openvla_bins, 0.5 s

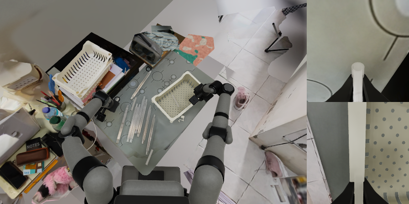R 268 -17 1202, -19 43 88, -65 -73 22, 9. L -247 26 1222, 5 19 98, -88 -45 13, 10. Camera 1154, 2 -38 -92

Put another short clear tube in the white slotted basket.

128 128 128 128 128 128 14 127 130 128 127 128 128 19
